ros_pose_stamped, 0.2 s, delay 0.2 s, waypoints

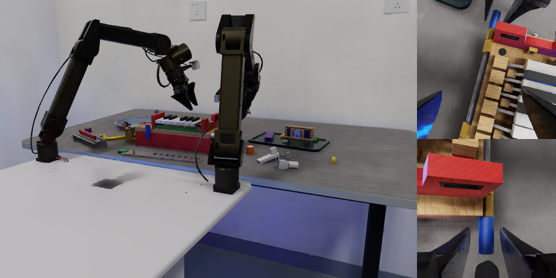R 383 -162 65, 23 47 -86, 97 0 26, 31. L 370 -22 144, 13 -48 -87, -96 -26 0, 85. Camera -817 -631 371, 88 40 -26, 41 -91 -1
right_pose: {position: {x: 0.3834, y: -0.1622, z: 0.0648}, orientation: {x: -0.657, y: -0.704, z: -0.257, w: 0.079}}
right_gripper: {position: 0.0310}
left_pose: {position: {x: 0.3700, y: -0.0215, z: 0.1438}, orientation: {x: 0.768, y: -0.587, z: 0.203, w: 0.155}}
left_gripper: {position: 0.0850}

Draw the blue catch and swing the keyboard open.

right_pose: {position: {x: 0.3830, y: -0.1654, z: 0.0721}, orientation: {x: -0.654, y: -0.706, z: -0.264, w: 0.073}}
right_gripper: {position: 0.0324}
left_pose: {position: {x: 0.3610, y: -0.0140, z: 0.1499}, orientation: {x: 0.768, y: -0.588, z: 0.202, w: 0.154}}
left_gripper: {position: 0.0450}
